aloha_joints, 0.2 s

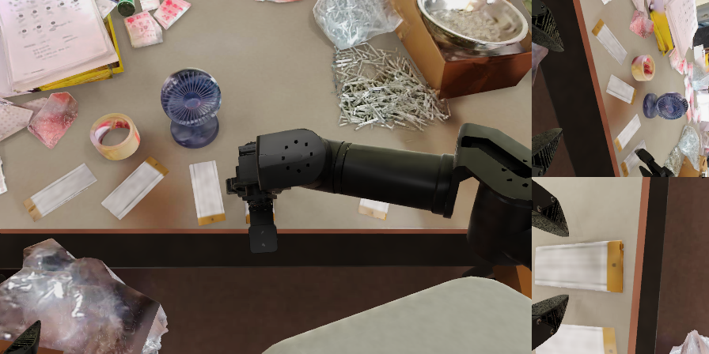R joints -75 -8 97 -70 43 -17 67, 513 51 19, 34 -1 -94, -1 100 -1, 74. L joints 32 7 60 -141 0 45 -77, 267 442 163, 75 -31 -58, -38 -93 0, 92. Camera 135 64 815, 45 -3 -89, -8 -100 0
[0.566, 0.122, 1.048, -2.455, -0.003, 0.784, -1.347, 1.00, -1.309, -0.132, 1.689, -1.225, 0.743, -0.294, 1.176, 0.80]

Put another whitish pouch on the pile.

[0.566, 0.122, 1.048, -2.455, -0.003, 0.784, -1.347, 1.00, -1.313, -0.148, 1.665, -1.254, 0.733, -0.294, 1.198, 0.84]
